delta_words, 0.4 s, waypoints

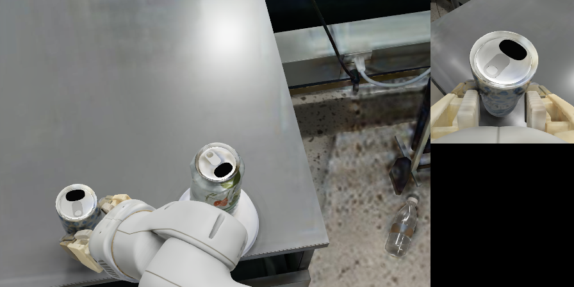R -169 867 357, -58 68 45, 61 -1 79, 62. Camera 938, 0 87 49, 100 0 0

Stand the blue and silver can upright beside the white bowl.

R left 1 down 4 away 1 tipaway 0 open 33
